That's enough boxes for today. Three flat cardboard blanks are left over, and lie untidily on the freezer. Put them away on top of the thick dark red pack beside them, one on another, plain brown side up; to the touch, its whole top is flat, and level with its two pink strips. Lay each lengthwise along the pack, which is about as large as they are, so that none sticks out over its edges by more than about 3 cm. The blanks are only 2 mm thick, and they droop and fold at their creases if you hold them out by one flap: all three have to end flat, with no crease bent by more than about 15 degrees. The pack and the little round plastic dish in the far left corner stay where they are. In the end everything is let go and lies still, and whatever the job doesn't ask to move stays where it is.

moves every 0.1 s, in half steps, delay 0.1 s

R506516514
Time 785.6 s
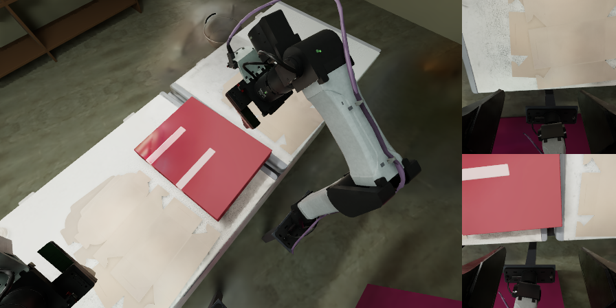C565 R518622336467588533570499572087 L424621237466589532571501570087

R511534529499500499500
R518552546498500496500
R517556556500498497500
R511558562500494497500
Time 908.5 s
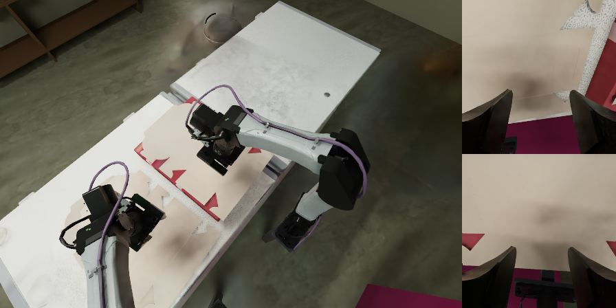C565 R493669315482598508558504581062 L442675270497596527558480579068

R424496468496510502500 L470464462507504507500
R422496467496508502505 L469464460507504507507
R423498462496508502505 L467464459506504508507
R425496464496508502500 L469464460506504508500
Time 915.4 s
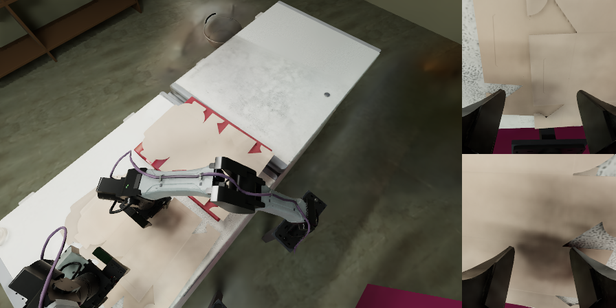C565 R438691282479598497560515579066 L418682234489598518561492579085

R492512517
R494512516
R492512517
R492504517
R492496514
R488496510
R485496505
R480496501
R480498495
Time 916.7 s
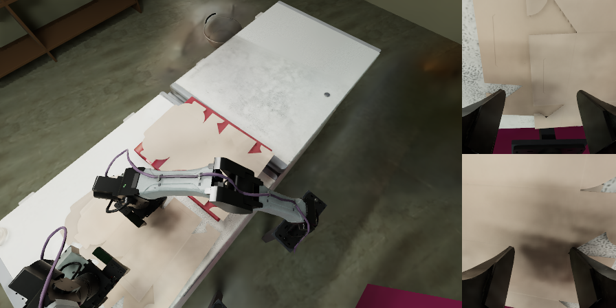C565 R433690283474597498558517579066 L418682234489598518561492579085

R501504482501500493500
R503504481501502490500
R505506483501504490500
R508508483501504490500
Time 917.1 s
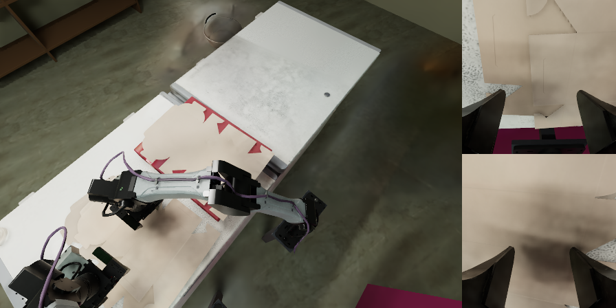C565 R430690281472596498557519580066 L418682234489598518561492579085

R515508484502502489500
R516508488502502489500
R515508492502504489500
R515508495501504490500
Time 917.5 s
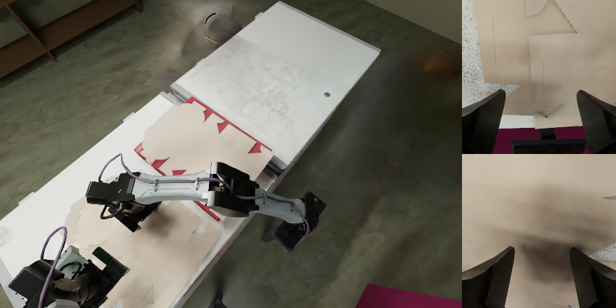C565 R430690280472596498557518580066 L418682234489598518561492579085

R514508494501504490500
R514506494501502490500
R510504495501502493500
R508502497
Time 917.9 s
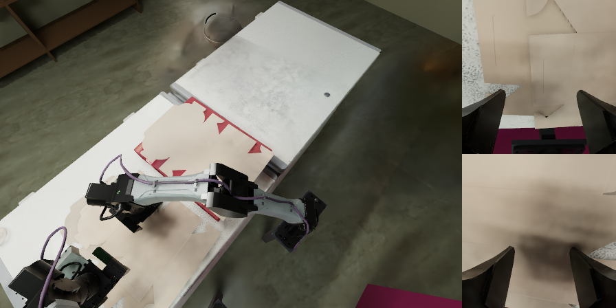C565 R431691279476597498558516580066 L418682234489598518561492579085

R506500500
hold
hold
R501488501
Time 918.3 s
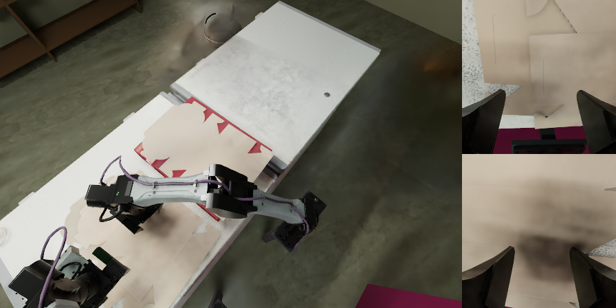C565 R431691279477597499559515579066 L418682234489598518561492579085

R501476501
R499466501
R496460502
R499472501
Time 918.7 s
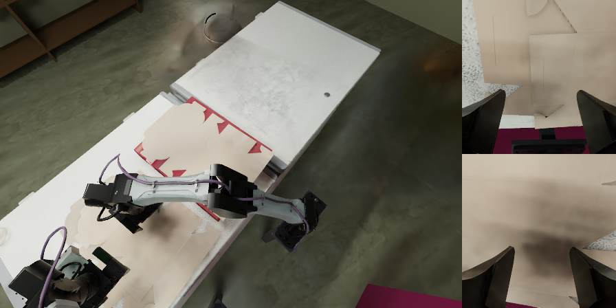C565 R431686279476597499559515579066 L418682234489598518561492579085

R503490503
R504496501
R499496501
R496496502
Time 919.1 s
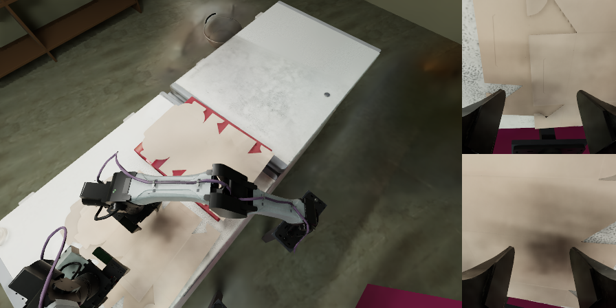C565 R432686279478597499559515579066 L418682234489598518561492579085

R494496503
R493496502
R496498502
hold
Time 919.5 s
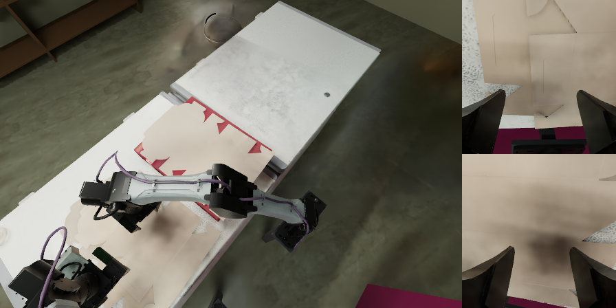C565 R431684279476597499559515579066 L418682234489598518561492579085

R500504500
R501506499
R500504500
hold
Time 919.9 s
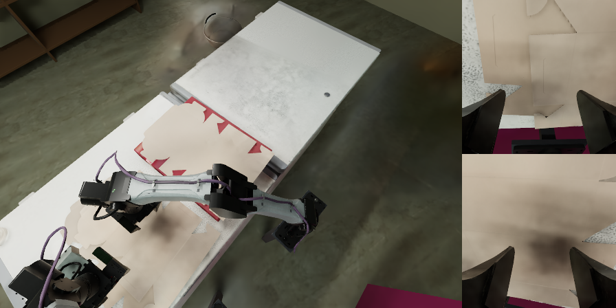C565 R431685279477597499559515579066 L418682234489598518561492579085

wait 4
R509504511
R516510521
R519510520
R511492526500498506500
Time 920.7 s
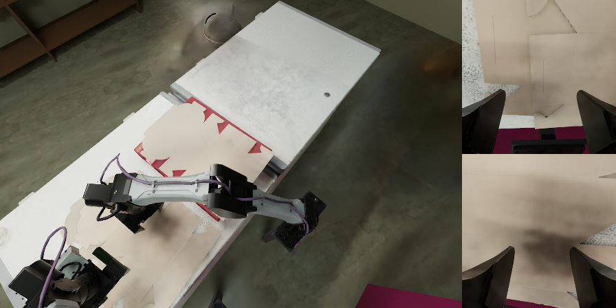C565 R436691279484599498560511579066 L418682234489598518561492579085

R496470529501498514500
R500472530501498514500
R501474528501498514500
R503476527500498511500
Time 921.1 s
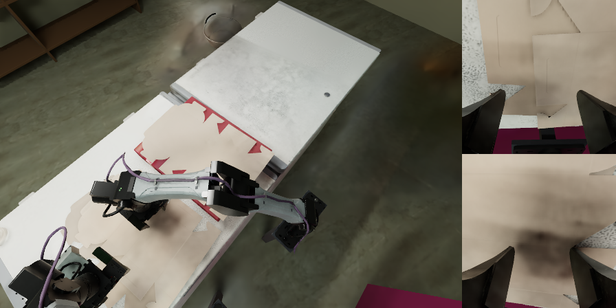C565 R436691282482598498560513579066 L418682234489598518561492579085

R502482524500498511500
R502488521500498508500
R504490520500498508500
R502490518500498506500
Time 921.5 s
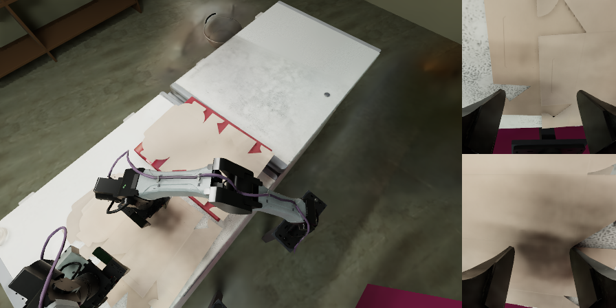C565 R437691283480598498560514579066 L418682234489598518561492579085

R502490518500498506500
R502490518
R502490518
R502490518
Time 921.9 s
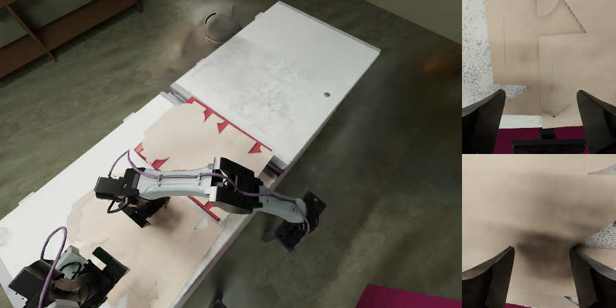C565 R437691283479598498559515579066 L418682234489598518561492579085

R501490517
R500490511
R499492501
R497492497
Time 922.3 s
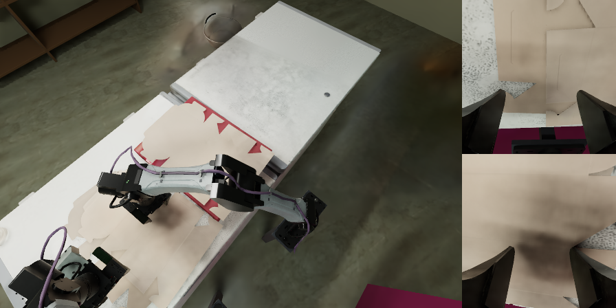C565 R437691285478598498559515579066 L418682234489598518561492579085

R497492497
R498492496
R497492497
R497492497
R497492497
R497492497
R497492497
R497492497
R497498497
R499504499
R499512499
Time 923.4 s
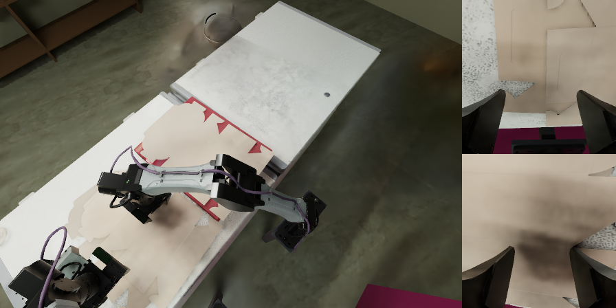C565 R437691286478598498559515579066 L418682234489598518561492579085

R498518496
R498516496
R498516496
R499516499
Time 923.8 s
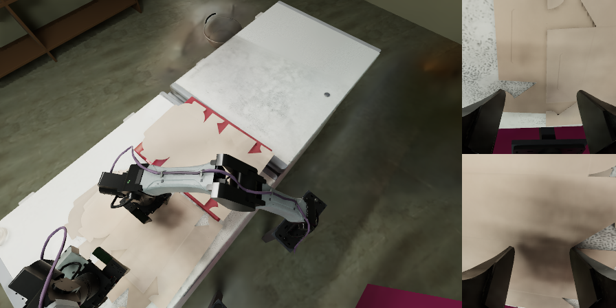C565 R437691286477597498559515580066 L418682234489598518561492579085

R499516499
R497516497
R498516496
R498516496
R499514499
R499514499
R499514499
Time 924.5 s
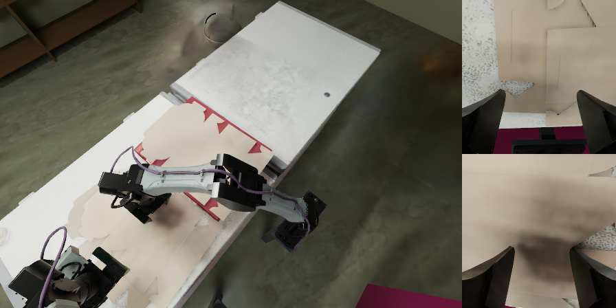C565 R437691286477597498559515580066 L418682234489598518561492579085

R499514499
R499514499
R499514499
R499514499
R499514499
R499514499
R499500499
R499486499
R498484509
R498484517
R498484520
R501488523
R507490522
R511496521500498494500
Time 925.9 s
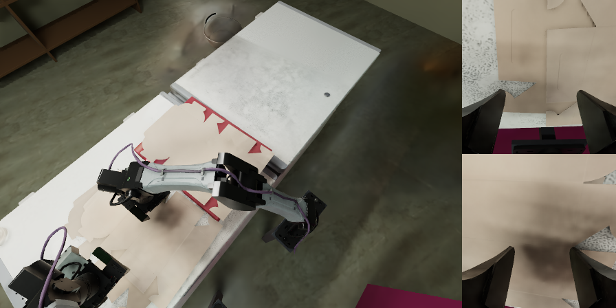C565 R436689288474597499559516579066 L418682234489598518561492579085

R516502518498496493500
R519502515498496493500
R517504511498496493500
R516502506498498493500
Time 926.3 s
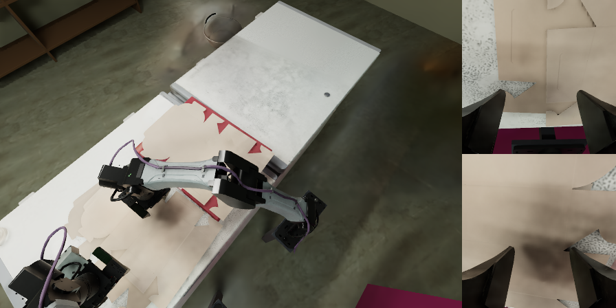C565 R436689290475597499559516579066 L418682234489598518561492579085

R513498504497498494500
R511498502497498494500
R511498502497498494500
R511498502497498494500
R510498501
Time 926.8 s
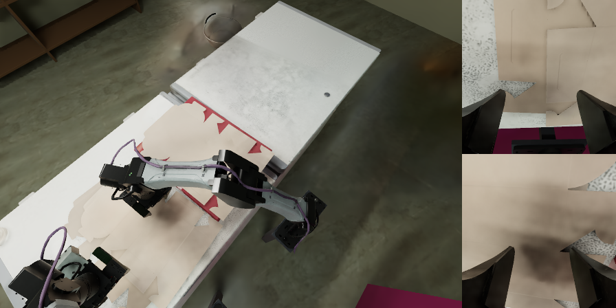C565 R437690291475597500558515580066 L418682234489598518561492579085

R508498500
R503496497
R498496496
R497498497
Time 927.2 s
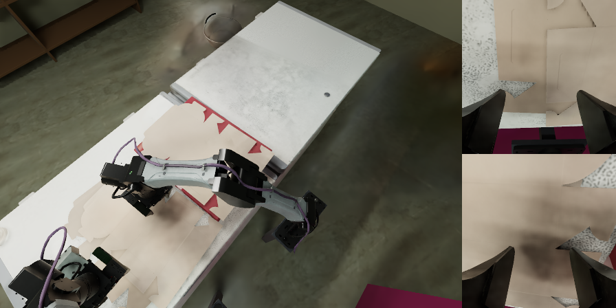C565 R438689291477597499558515580066 L418682234489598518561492579085

R500502497
R501506499
R501506499
R501506499
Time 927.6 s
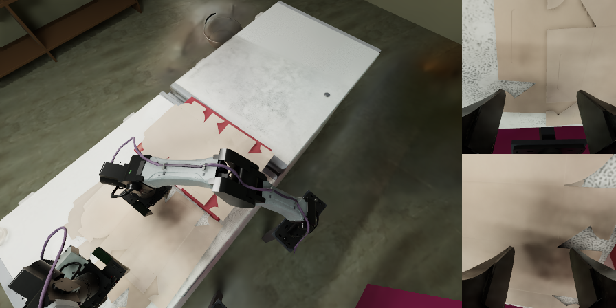C565 R438689291477597499558515580066 L418682234489598518561492579085

R501506499
R500506500
R500506500
hold
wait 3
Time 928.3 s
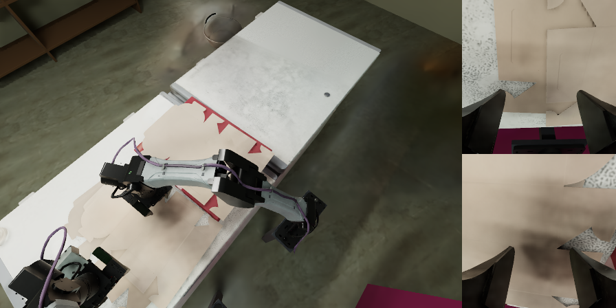C565 R438689291477597498558515580066 L418682234489598518561492579085

R500504500501502501500
R501510501501506501500
R503512503500506500500
R501514501501506501500
R494512503502506504500
R494512503502506504500
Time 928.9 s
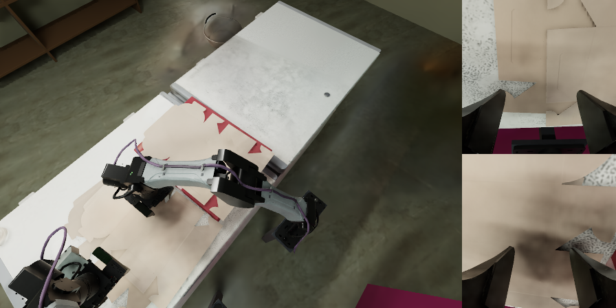C565 R439691291479598498558514580066 L418682234489598518561492579085

R496510502500506503500
R496508502501506501500
R496508502501506501500
R496508502501506501500
R496508502500506503500
R496508502
R497508500
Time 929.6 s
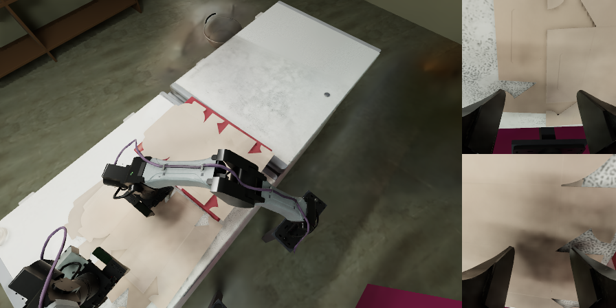C565 R439691291478598498559515579066 L418682234489598518561492579085

R497508500
R497508500
R497508500
R497508500
R499508501
R496502499
R496498496
R493498490
R488498486
R485498484
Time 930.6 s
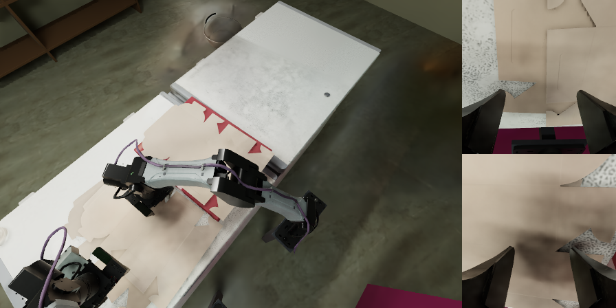C565 R438691291478598499560515579066 L418682234489598518561492579085

R482498481
R481498477
R480498474
R482498472
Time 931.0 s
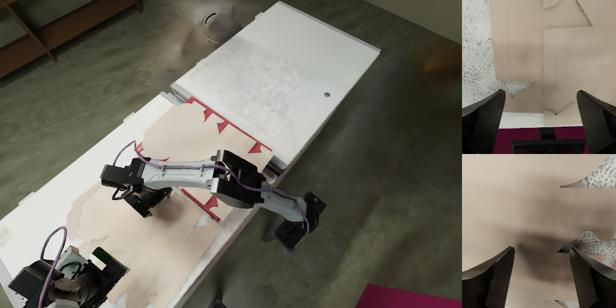C565 R436691289477597499561515578066 L418682234489598518561492579085

R483500474
R486500474
R489500474
R490500475
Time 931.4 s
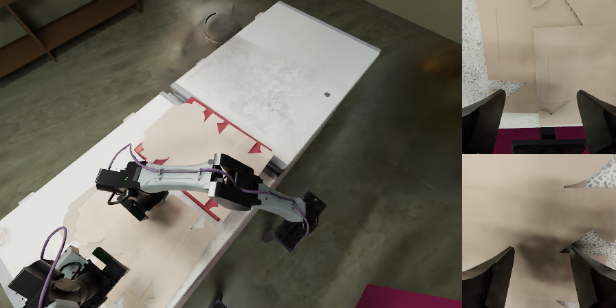C565 R434691287476597499561516578066 L418682234489598518561492579085

R492500473
R492502473
R492502473
R492502473
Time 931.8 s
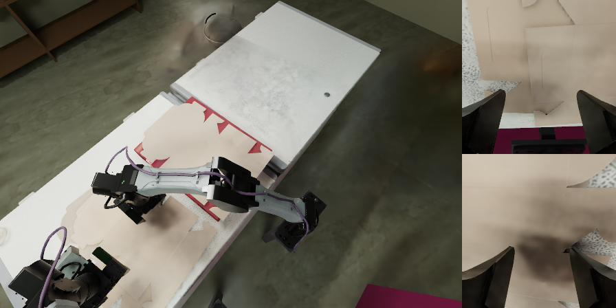C565 R432691285475597499561517578066 L418682234489598518561492579085

R492502473
R492502473
R493502472
R498502479
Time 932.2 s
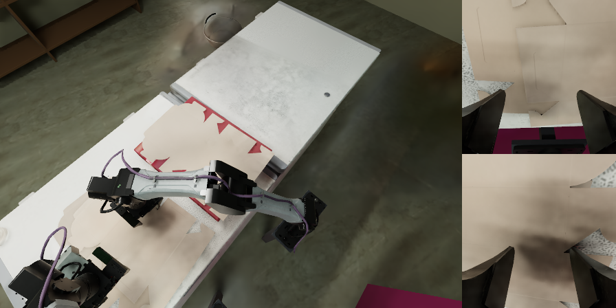C565 R430691282475597498560517578066 L418682234489598518561492579085

R502504483
R504504487
R502502489
R502502489
R502502489
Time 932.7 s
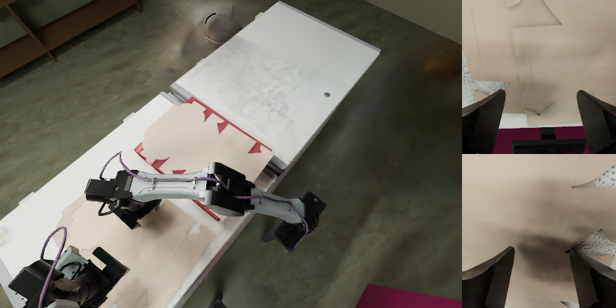C565 R429691281475597498561517578066 L418682234489598518561492579085

R504502490
R504502493
R504502498
R504502501
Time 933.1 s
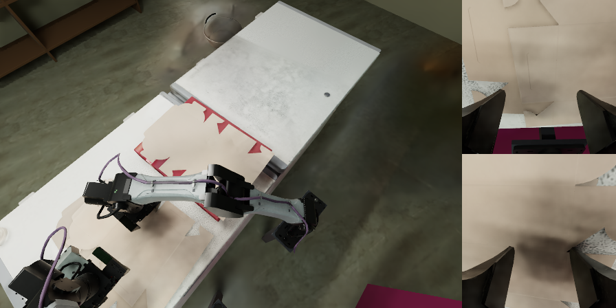C565 R429691280476597499560516578066 L418682234489598518561492579085

R503502503
R503502503
R503502503
R503502503
R503502503
R503502503
R503502503
hold
R506492505 L499510504
R509482508 L495518509500498500500
R509474505 L492526512
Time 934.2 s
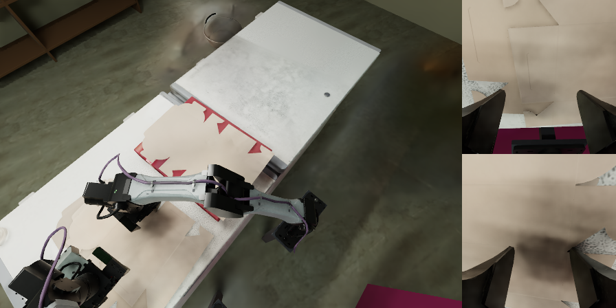C565 R429691280477597499560516578066 L418682234489598518561492579085

R506466503 L492534514
R521466503503498503509 L491542516498496496500
R538472505504496504509 L494546516498496496500
R557472506504496504511 L496546513
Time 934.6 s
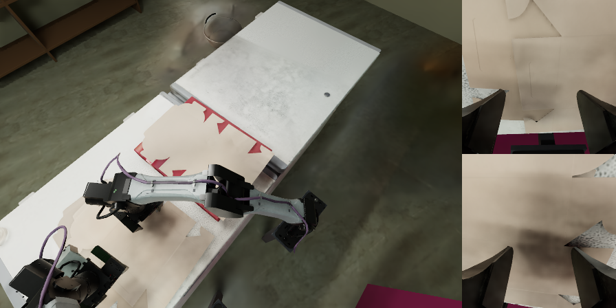C565 R436691279483598498561512578075 L415686236488598519559492580085

R556466507507494507506 L500542511
R529462510508494512500 L505538507
R516460512508494515506 L511536502497500494500
R509458511508494518506 L514532502495500493500
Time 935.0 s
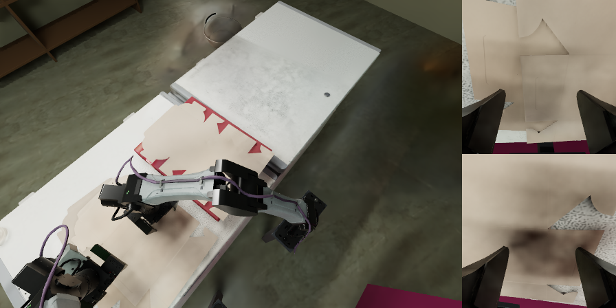C565 R445692279486599499562509578083 L414687237486597520559492581085

R510458512506494517500 L516530501495500493500
R506458511506494517500 L516530501495500493500
R500456511506494517500 L516530501495500493500
R498456511508494518500 L513524498497500494500
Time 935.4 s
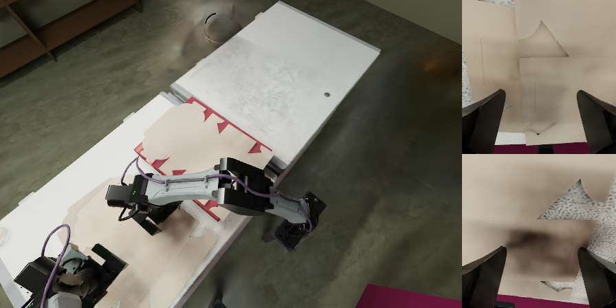C565 R449692280487599500561508579085 L415690237489598518558492581085

R493462510505494518500 L507512498
R488466510505494518500
R485470511505494518500
R485470511505494518500
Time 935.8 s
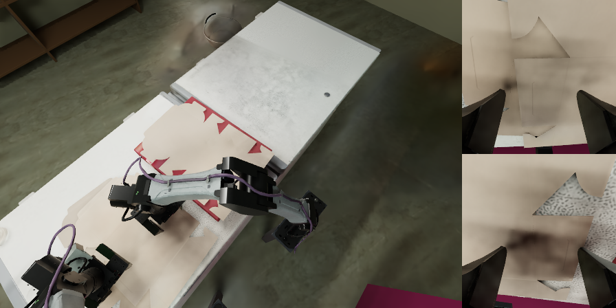C565 R450692280487599500561508579085 L415691237489598518558491581085

R486470509505494515500
R486470509505494515500
R486470509505494515500
R486470509505494515500
R486470509505494515500
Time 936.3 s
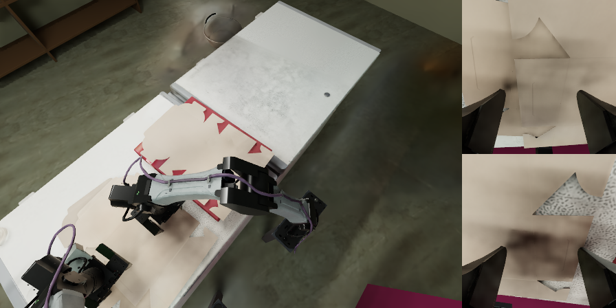C565 R450692280486599500561508579085 L415691237489598518558491581085

R486472509503496514500
R485472508505498513500
R487476505502498510500
R493484505500500506500
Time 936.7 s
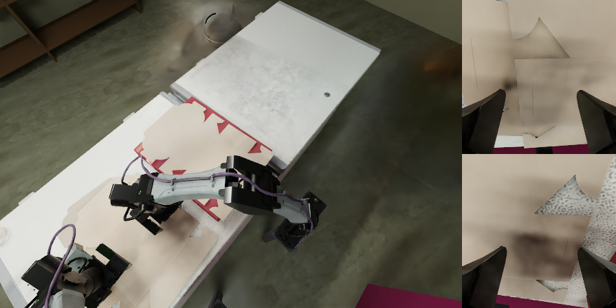C565 R448689281480598502558510581085 L415691237489598518558491581085

R499494501
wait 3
R506488497499504499500 L504500501500504500500
R508476494499506499500 L506502503500506500500
R508474494500506500500 L506502503500506500500
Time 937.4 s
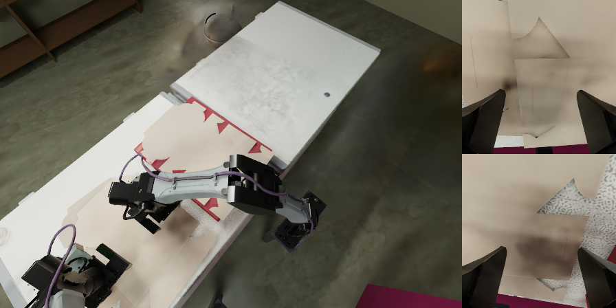C565 R448688281479598502558511581085 L416691237490598518558491581085

R511476500500506500500 L506500505
R514484505499506499500 L505498507
R517500508498506496500 L503498508
R520512508500506494500 L502498510
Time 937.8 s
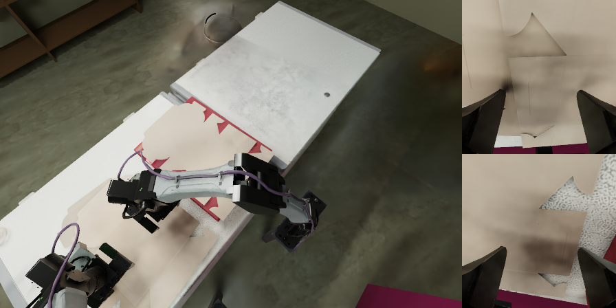C565 R448685282477597502558512580085 L417692238491598518560491580085

R517516505500504494500 L500498506
R511516500 L500498506
R503512500 L497498506
R500516500 L496498507
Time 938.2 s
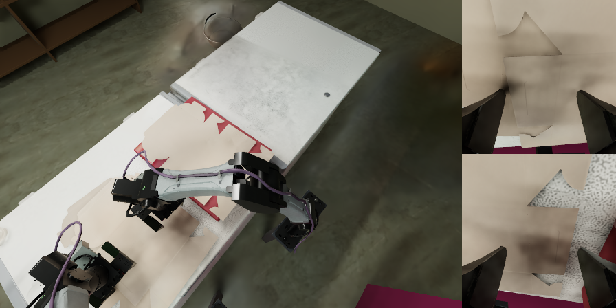C565 R451687282480598502559510580085 L418692238491598517560491579085

R499514499 L496498507
R499510499 L495498506
R497504500 L496498504
R497504500 L496498504
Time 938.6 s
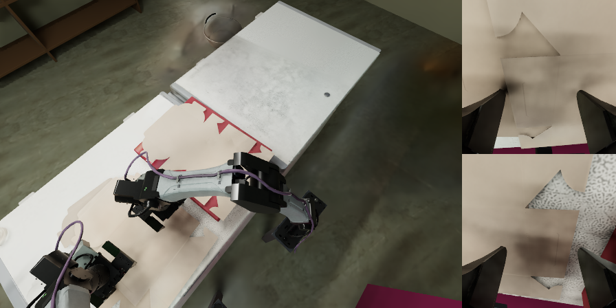C565 R451689282480598502559510580085 L418692238491598518561491579085

R499504499 L496498504
L494498503
L497498503
L497498503
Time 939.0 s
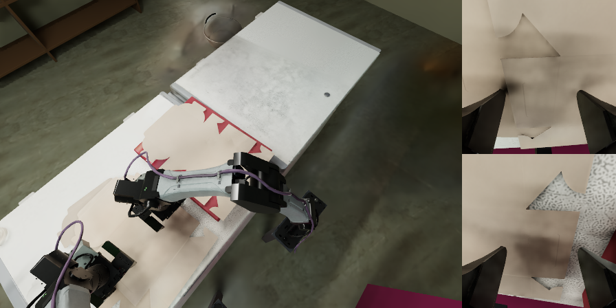C565 R450689282480598502559511580085 L418692239490598518560492579085

L497498503
hold
hold
R501508499 L499502501
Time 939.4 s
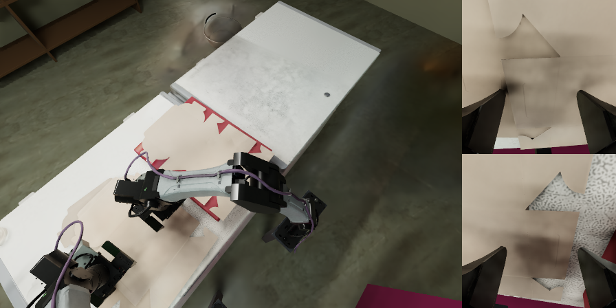C565 R450689282480598503560510579085 L418692239490598518560492579085

R501514499 L499508499
R501518499 L500512497
R499518499 L500516497
R497520500 L499520499
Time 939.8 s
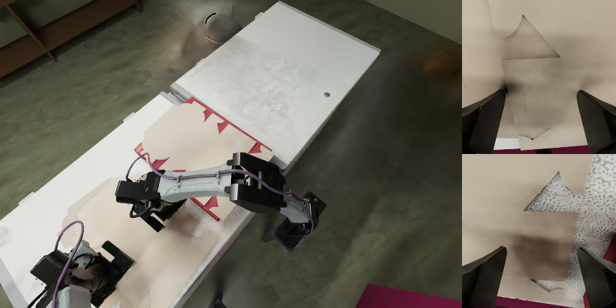C565 R451690282479598503560511579085 L418692239489598518560492579085

R496516499 L499520499
R499514499 L499520499
R499512499 L499520499
R501512499 L500520497
